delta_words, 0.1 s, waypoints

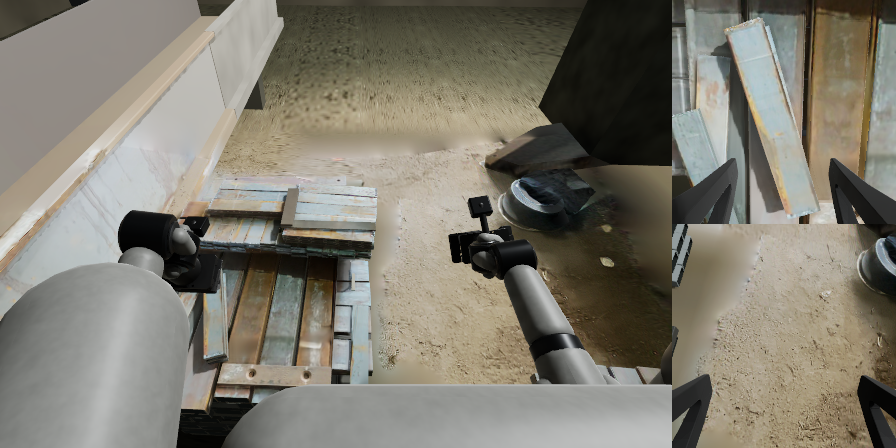R 337 611 533, 12 66 74, 98 -21 2, 89. L -272 576 385, 0 95 31, 100 0 -2, 57. Base. Camera 717, 0 72 69, 100 0 0

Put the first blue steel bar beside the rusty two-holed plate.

R near 1 L away 2 tipaway 1 ccw 1 open 1 B499500501
